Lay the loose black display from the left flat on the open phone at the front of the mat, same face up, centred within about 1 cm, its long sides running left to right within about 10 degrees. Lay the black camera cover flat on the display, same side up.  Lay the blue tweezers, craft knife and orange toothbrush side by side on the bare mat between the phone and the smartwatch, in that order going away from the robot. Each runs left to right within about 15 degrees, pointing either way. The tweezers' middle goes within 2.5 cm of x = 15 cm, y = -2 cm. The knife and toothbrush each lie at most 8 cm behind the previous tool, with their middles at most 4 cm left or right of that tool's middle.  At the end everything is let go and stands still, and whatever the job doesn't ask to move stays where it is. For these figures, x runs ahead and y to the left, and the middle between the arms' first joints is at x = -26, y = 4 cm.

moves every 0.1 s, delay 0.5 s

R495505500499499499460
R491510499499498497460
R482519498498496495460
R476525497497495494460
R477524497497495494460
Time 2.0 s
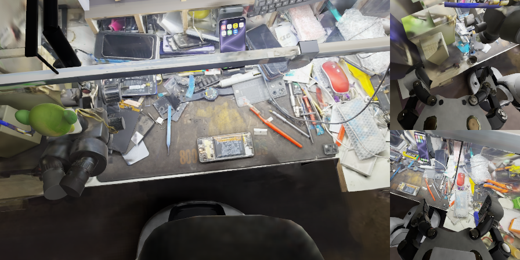C576 R612644298468556576592498540121e627620172 L387644262525560576595500470120e396634144

R476525498497495494467
R474527498497495494483
R472528497497494494494
R481519497497496496500
R481520497497496495500
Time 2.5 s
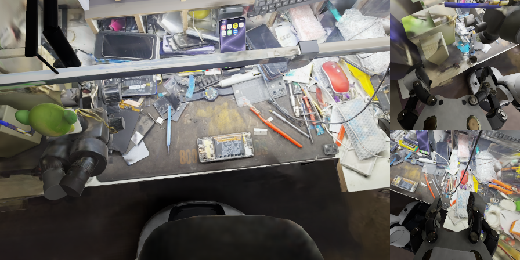C576 R606650297469560574590493543061e627620172 L387644262525560576595500470120e396634144

R478524498497495493500
R471528497497493493500
R480519497498496496500
R480520498497496496500
R478525500497495493500
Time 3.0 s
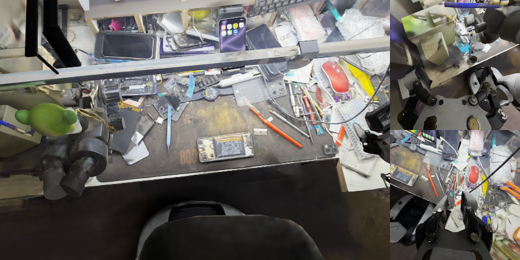C576 R595662296470566569585486551029e628620175 L387644262525560576595500470120e396634144

R471528498496493492500
R480519498497495495500
R480519499497494495500
R479524501497494492500
R473527500496493493500
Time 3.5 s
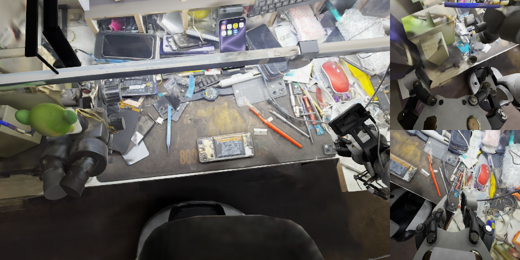C576 R584674295474572564578477558029e631621183 L387644262525560576595500470120e396634144

R480519500497495495500
R483516501498495496500
R485516501498495495500
R486516501498496496500
R488513501498497497500
